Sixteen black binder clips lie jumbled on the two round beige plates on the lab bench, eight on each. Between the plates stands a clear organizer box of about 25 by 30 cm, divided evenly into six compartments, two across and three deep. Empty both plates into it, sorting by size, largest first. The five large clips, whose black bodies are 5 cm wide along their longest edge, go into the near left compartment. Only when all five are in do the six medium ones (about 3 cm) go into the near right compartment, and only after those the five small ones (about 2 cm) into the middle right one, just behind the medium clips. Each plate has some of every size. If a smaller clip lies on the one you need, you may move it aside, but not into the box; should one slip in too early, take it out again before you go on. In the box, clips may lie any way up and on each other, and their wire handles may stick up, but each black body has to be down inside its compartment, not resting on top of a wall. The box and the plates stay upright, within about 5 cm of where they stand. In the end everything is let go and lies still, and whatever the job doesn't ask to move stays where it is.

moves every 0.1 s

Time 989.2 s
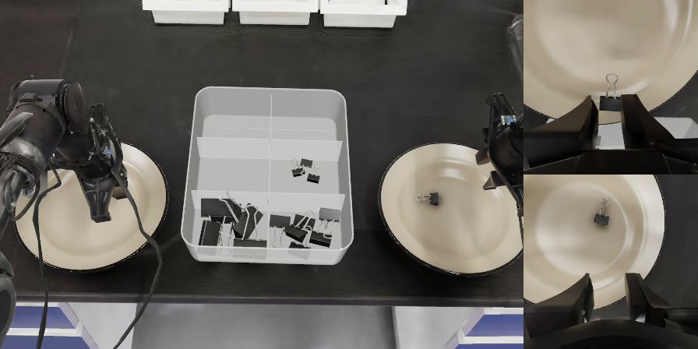C558 R582688369497597526488474596029 L452692368515598516512514402017

R495512492494500503500
R495512492494500503500
R496511493495500502500
R498510495496500501500
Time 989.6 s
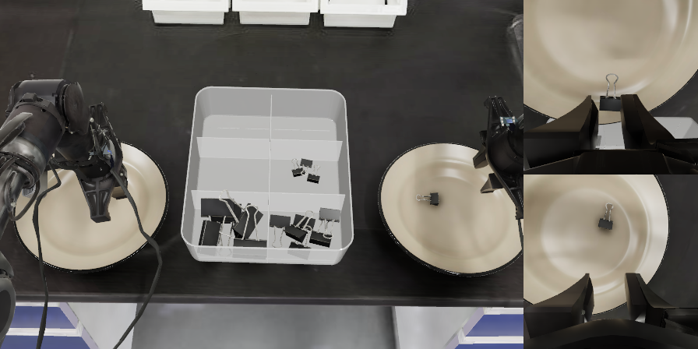C558 R581689368495597523488476596029 L452692368515598516512514402017

R499509497497500501500
R500506498
R500503499
hold
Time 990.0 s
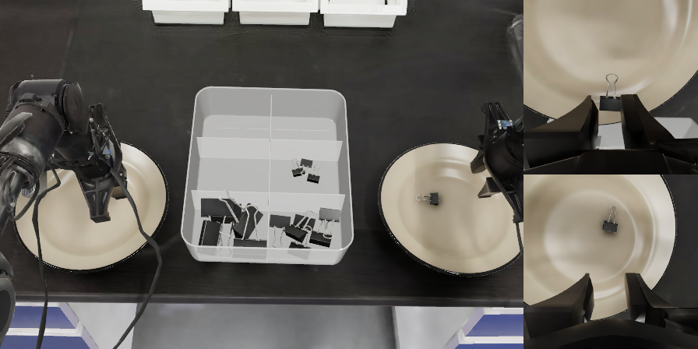C558 R580691367494598521489478597029 L451692368515598516512514402017

hold
hold
R495504501498505504511 L508493502502507500500
R488508502497510509511 L516486504505515500500
R480513503495518515505 L532476509511529501500
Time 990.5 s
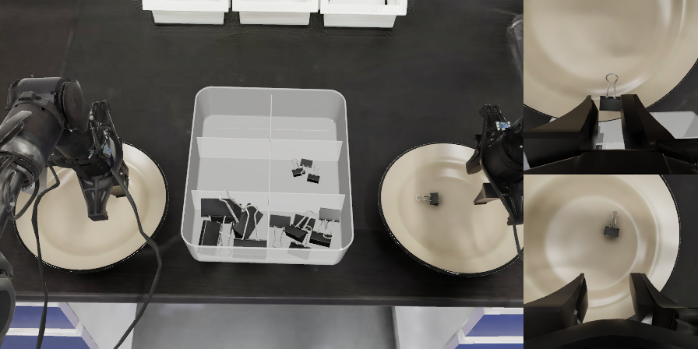C558 R578694367490598519495481598039 L453690369516597517503517401017

R475514505493523518500 L547469513516541502500
R475515507493522517500 L559471515519550504500
R477516507493519515500 L564476516521553505500
R481516506495513511500 L564486517521554506500
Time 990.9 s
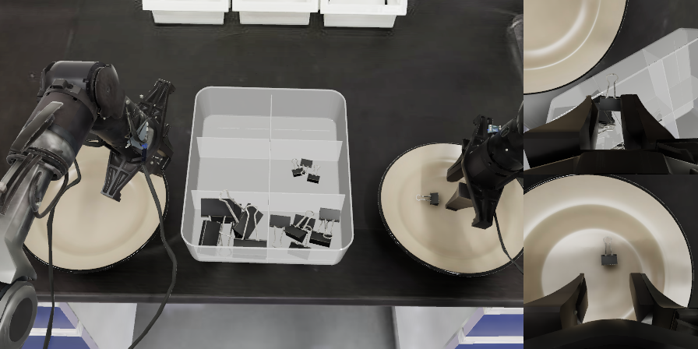C558 R571701368478597514520491597039 L470682371525594524452533419017

R483515506496510509500 L564493517521554507500
R487511506498506506500 L564495518523553508500
R489507506500503504500 L565494518525553508500
R491503506 L565491519529552508500
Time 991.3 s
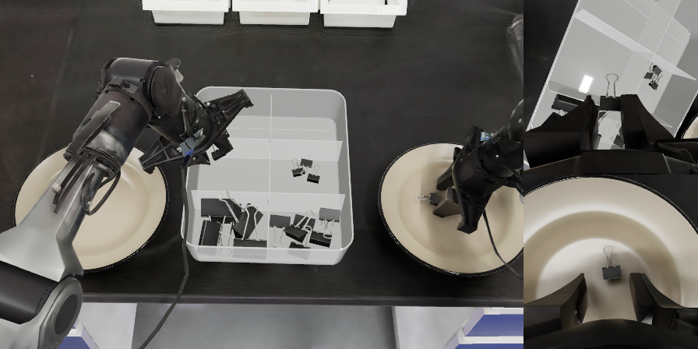C558 R569706368474596512527496596039 L489683375533591526414540470017

R491502506 L565489519532551508500
R491500505 L566486521537549507500
R492499504 L567482523542548506500
R493499504 L568484524542546506500
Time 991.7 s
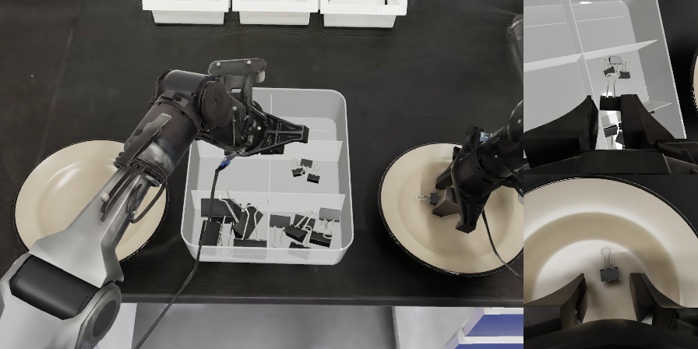C558 R569706369474596512527495596039 L508685378543584532412532535017

R493499504 L568485524542545507500
R493499503 L554506520533533506500
R493499503 L540525516525523503500
R494499503 L525533514514511501500
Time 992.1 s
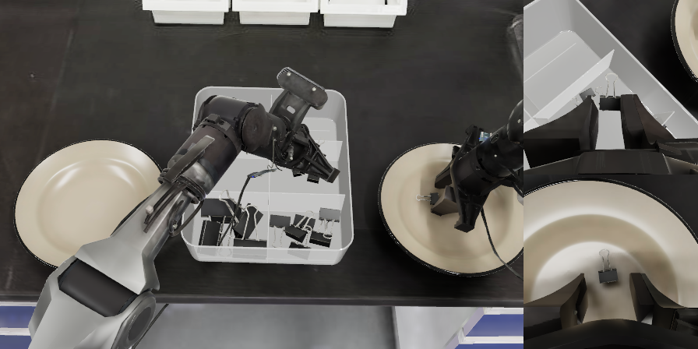C558 R569706370473595513528495596039 L522695382550579535432511573017

R495500502 L515534513506505501500
R497500501 L511522511502501500500
L511509509502501499500
L510492508504500498500
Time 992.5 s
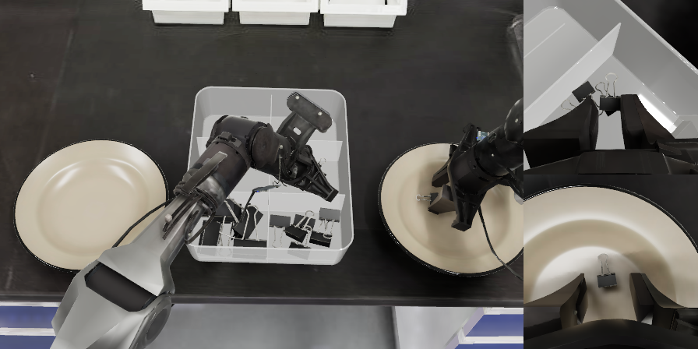C558 R568706370473595514528494596039 L523708383548582532435510575017

L508490505503499497500
L508489504503499497500
L508489504503499497500
L507489504504499497500
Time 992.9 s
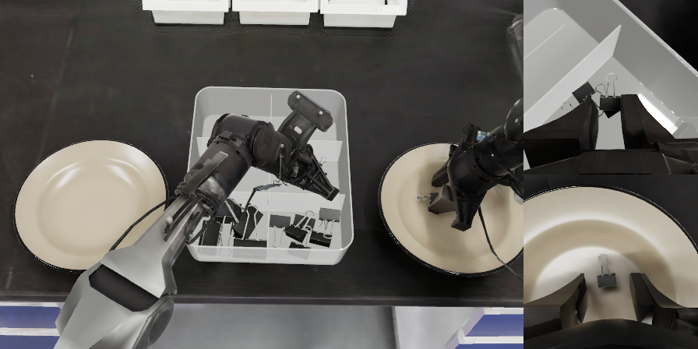C558 R568706370473595514527494596039 L523708383548582531435510575017

L507489504504499497500
L507490504504499498500
L506490503503500498500
L505491503503500498500
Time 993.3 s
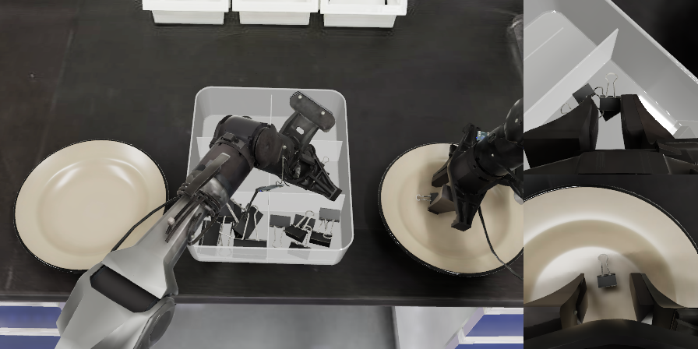C558 R568706370473595514527494596039 L524708383549581532434510575017

L503491503
L502492504
L501493502
L500494502
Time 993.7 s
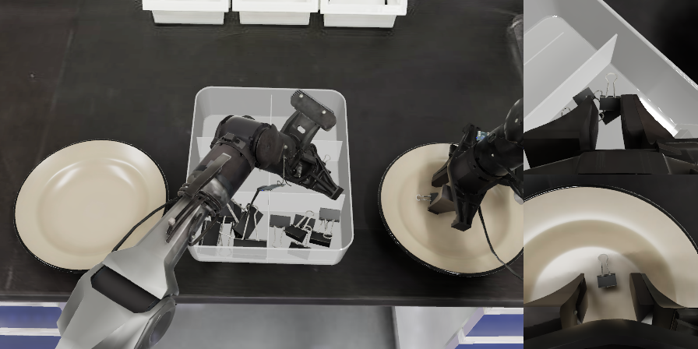C558 R568706370473595514527494596039 L525707384549580533434509575017

L500495501
L500496501
L500497501
hold
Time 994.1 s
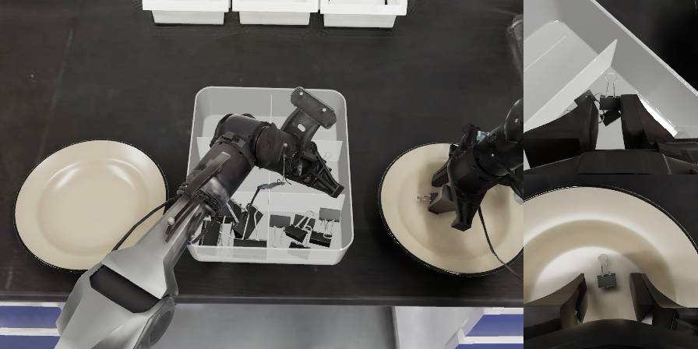C558 R568706370473595514527494596039 L525706384550580534434509575017

hold
hold
R500501500500500499495 L500500500499500500514
R500503500500500499495 L500501500499500500511
R500503500500500500493 L499503498499500501505
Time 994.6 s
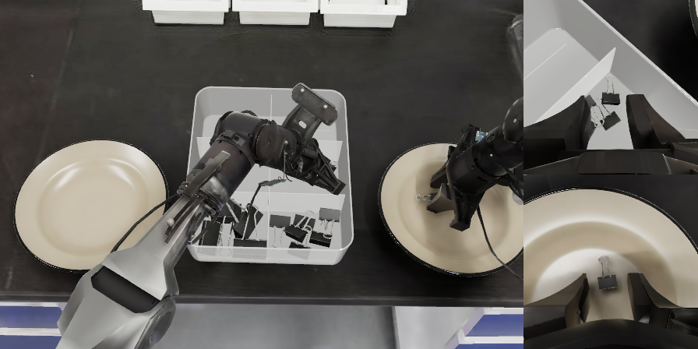C558 R567706370473595513528495596033 L525705385551579535435509575029

R501502500500500500493 L498506498
R502502500500500499493 L498505499
R502502500500500499493
R502502500500500499493 L499489501505499497500
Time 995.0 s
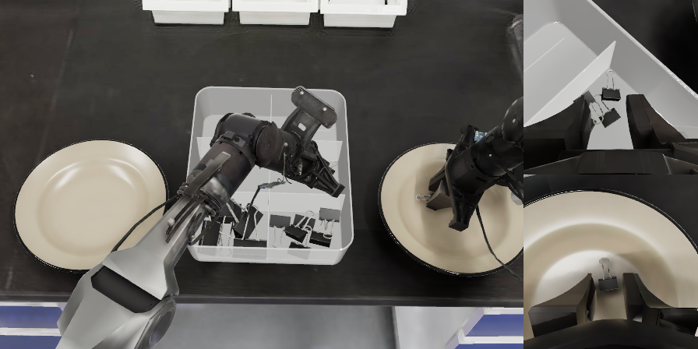C558 R567706370472595513528495596023 L525706384550580534434509575029

R503502500500500499493 L499477501510499493500
R503492500500500499493 L491455501508497494500
R502482500500500499493 L484435502505495496500
R488468503506491497493 L458445497493489502500
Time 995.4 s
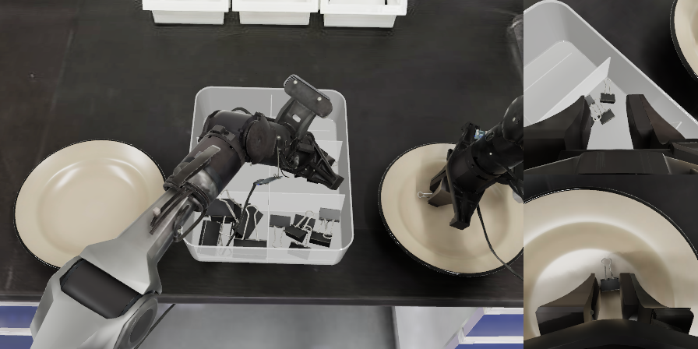C558 R567705371474595514527494596018 L523693383553576539433509573029

R475455506513483496495 L432465492483483507500
R467455507517478495495 L414486491480478509500
R466458509518477494507 L408497490480476509500
R479470507513485496500 L407501488484475507500
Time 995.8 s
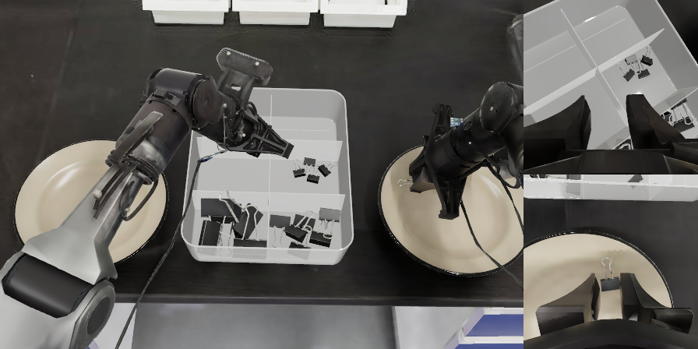C558 R557697372474595519505481598018 L497684381537586535416515553029

R491478506509493498500 L408504486486475507500
R499482506506498499500 L408504486488474507500
R502484505505499500500 L408505486488474507500
R502484505505500500500 L408506484489474507500
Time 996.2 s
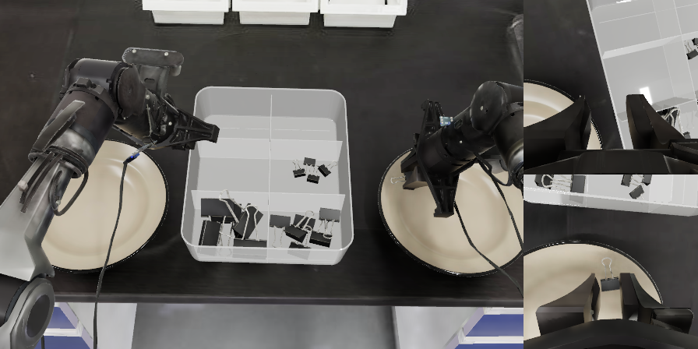C558 R555696372475595521501479598018 L472682379524591534405514528029

R502484505505500500500 L407508483489473507500
R502487505504500500500 L413509484490475507500
R502492503 L420510484491477507500
R502496502 L436512485492482506500
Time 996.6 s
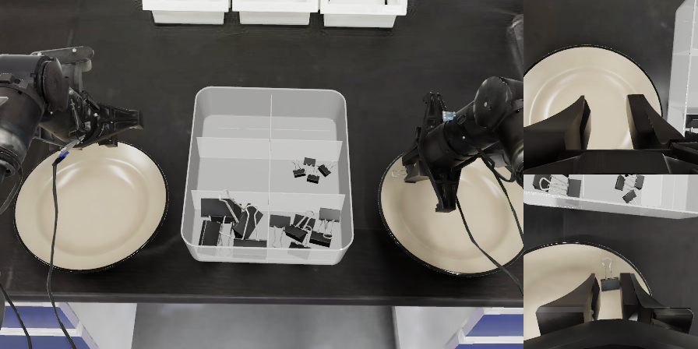C558 R555692373475594524500476597018 L441679377508594534401510496029

R502498501 L448513486492486506500
R502499501 L468514489493492505500
L482514491493496504500
L490515492494498503500
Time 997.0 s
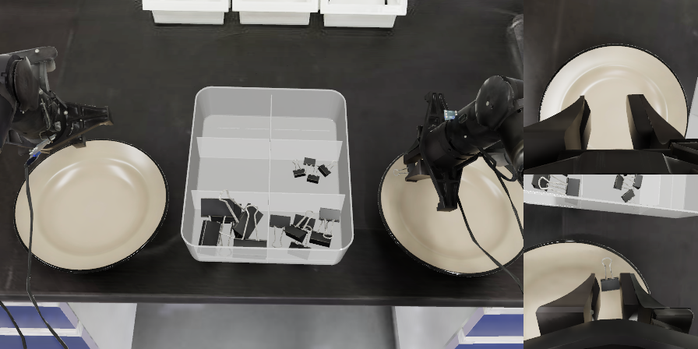C558 R555692374475594524501475597018 L433679376503594534401508486029

L493515492494499503500
L493515493494500503500
L493515493494500503500
L495513494495500502500
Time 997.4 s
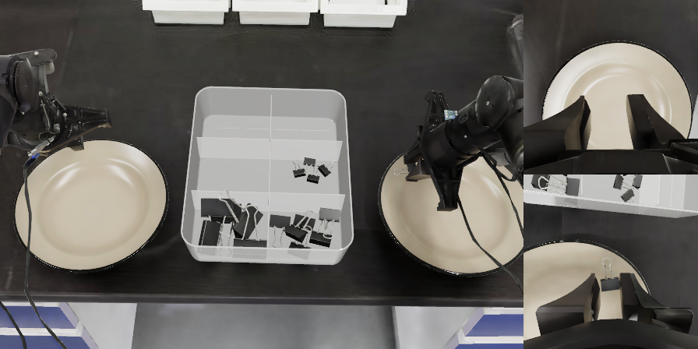C558 R556692374475594524501475597018 L432679375501595532401506486029

L496512495496500501500
L497509497497500501500
L498505499
hold
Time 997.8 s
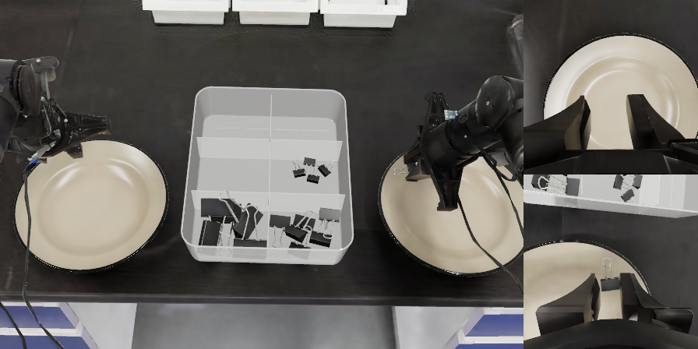C558 R556692374475594524501475597018 L431682374500596529401505485029

hold
hold
L500498501
L500498501
hold
L500498501
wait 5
R490500503501499499500
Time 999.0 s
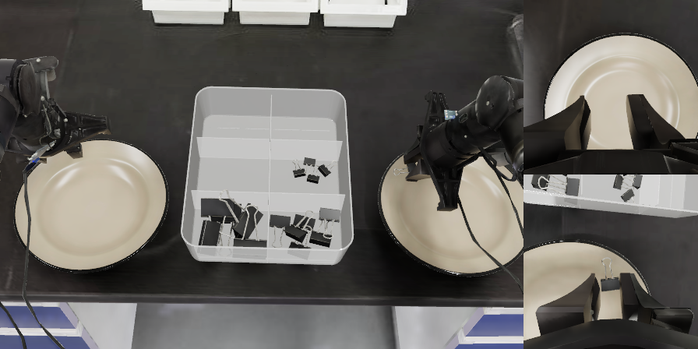C558 R556692374475594525500475597018 L431682374500596529401505485029

R480499505503498498500
R458498510506496497500
R438500514508494496500
R424501517510492495500
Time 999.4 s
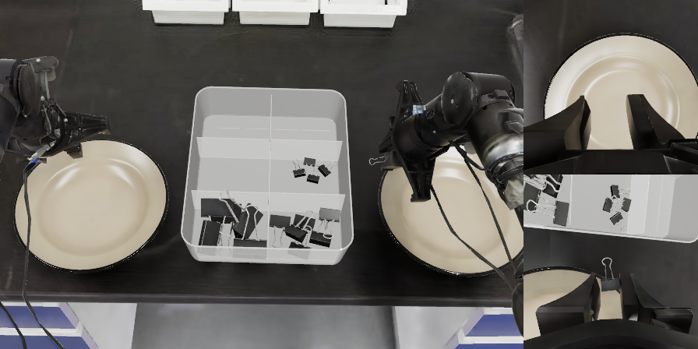C558 R543690378477593530494468595018 L431682374500596529401505485029

R419501519511492494500
R425511519510493494500
R433521516509494494500
R457534509505496495500
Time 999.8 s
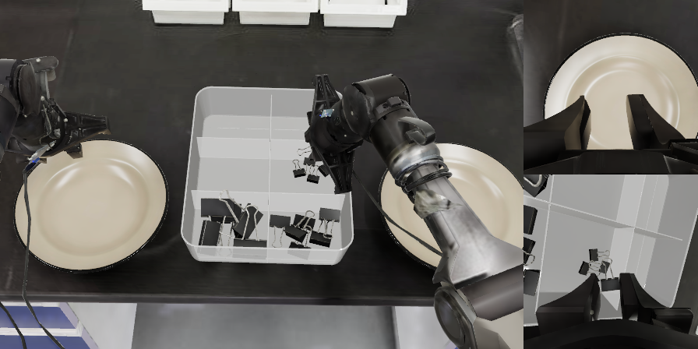C558 R518695384480591537483459590018 L431682374500596529401505485029

R480541506503499496500
R494534506503500498500
R499527507504501500500
R498515505504500500500
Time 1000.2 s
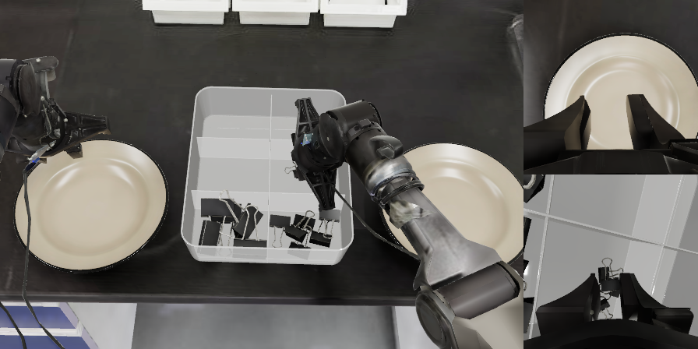C558 R516707385482591537482460590018 L431682374500596529401505485029

R498505504503500500500
R498498504
R498497503
R498497503
R498497503
R498497503
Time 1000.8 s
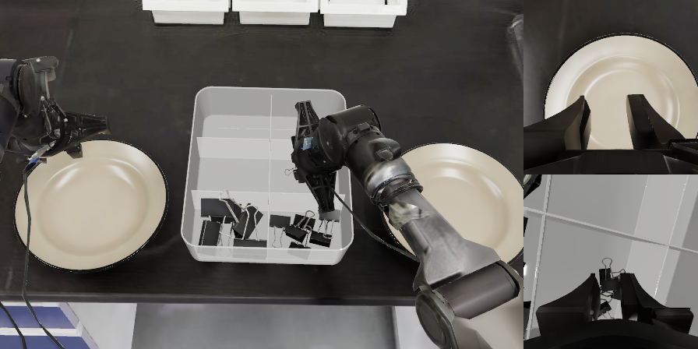C558 R516708385482591538482459589018 L431682374500596529401505485029

R498497502
R498498501
R498499501
hold
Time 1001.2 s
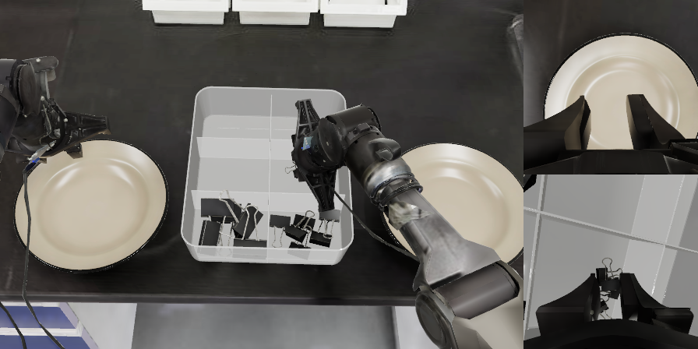C558 R516707386482590539482458589018 L431682374500596529401505485029

hold
hold
R500499500500500500514
R500500500500500500510
hold
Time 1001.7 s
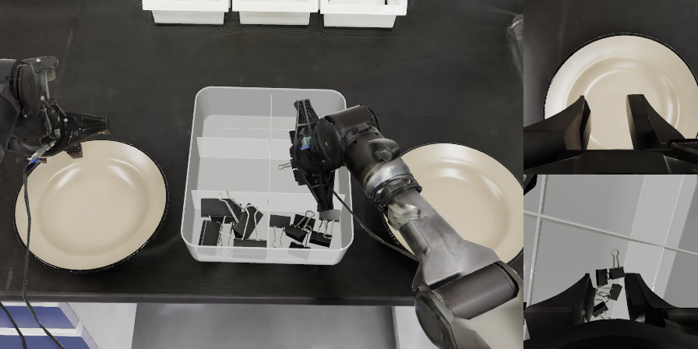C558 R516707386482590539482458589028 L431682374500596529401505485029

hold
R501489499
R501478499
R515461495501494495500
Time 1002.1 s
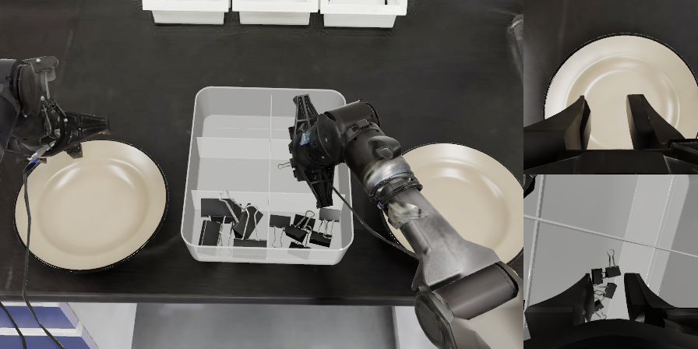C558 R515704386481590540481457588028 L431682374500596529401505485029

R530449492501488491500
R556456489502478484500
R577467488503470479500
R589483486502465475500
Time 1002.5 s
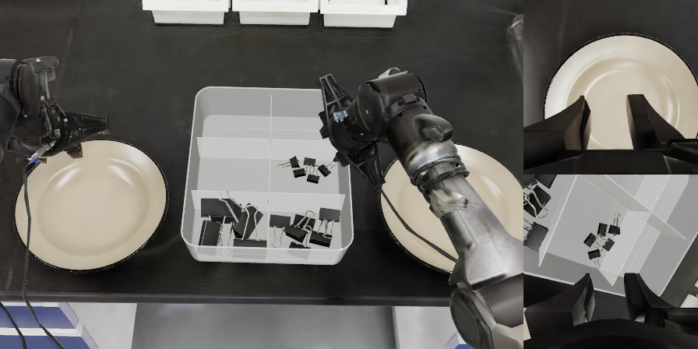C558 R531689383486591539453459578028 L431682374500596529401505485029

R592492484501463474500
R590495482499462474500
R588495481499461475500
R581496482497463477500
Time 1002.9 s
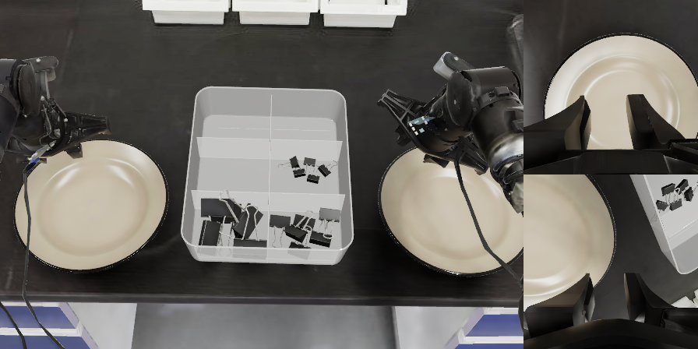C558 R560685378494593537416476549028 L431682374500596529401505485029

R575498482496466479500
R560501484495473483500
R548503485495478487500
R529505488495487492500
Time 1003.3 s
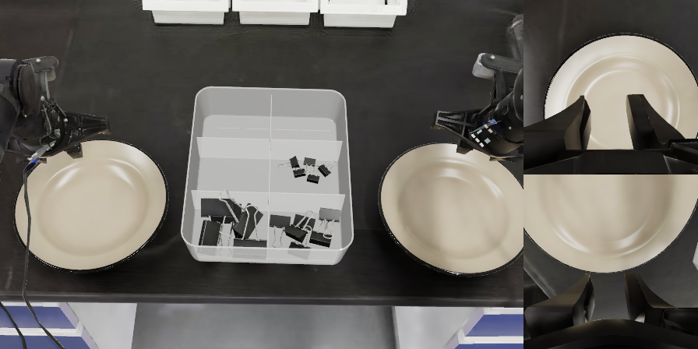C558 R579682375500594535403492521028 L431682374500596529401505485029

R514507490495494496500
R506508492495498499500
R503509492496500500500
R503508493496500500500
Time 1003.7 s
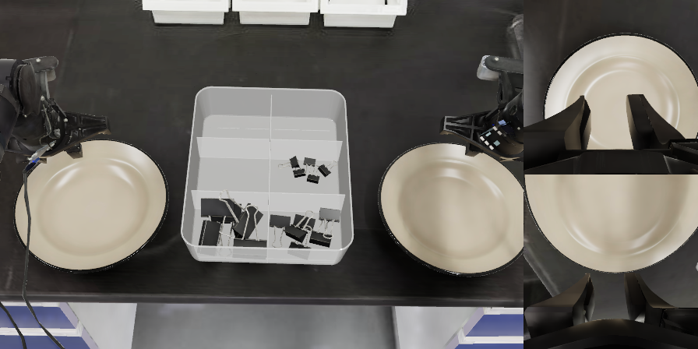C558 R581682374501594534402494518028 L431682374500596529401505485029

R503508494496500500500
R503507495497500500500
R502506496
R501505497
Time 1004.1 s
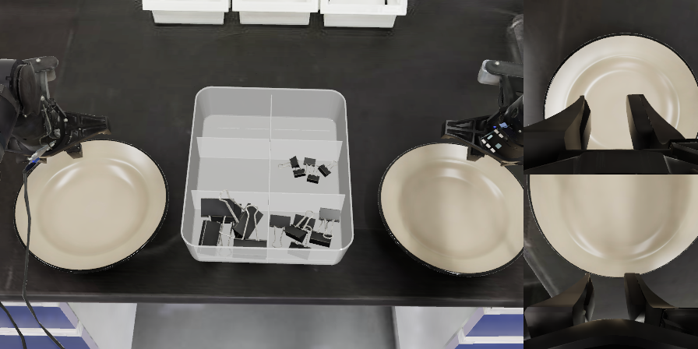C558 R581683372501595532402495518028 L431682374500596529401505485029

R500503499
R500502499
hold
hold
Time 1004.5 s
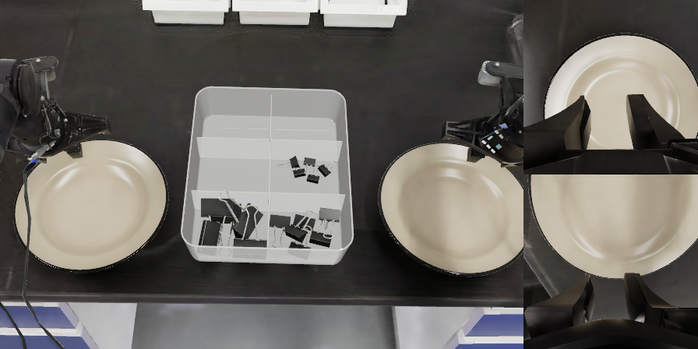C558 R581683372501595532402495518028 L431682374500596529401505485029

hold
hold
hold
hold
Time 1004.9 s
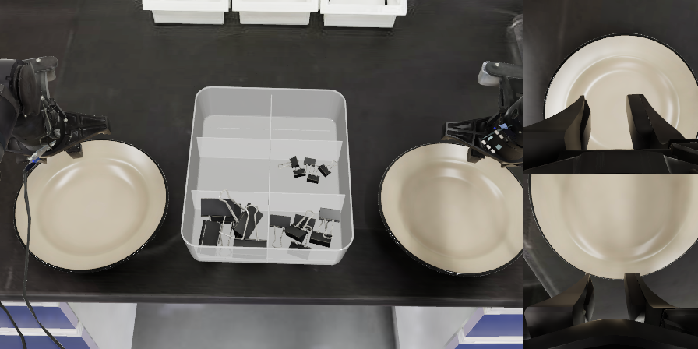C558 R581683372501595532402495518028 L431682374500596529401505485029

hold
hold
hold
hold
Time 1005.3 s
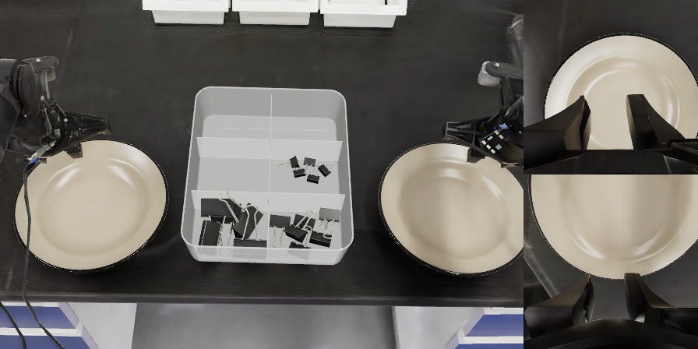C558 R581683372501595532402495518028 L431682374500596529401505485029

done
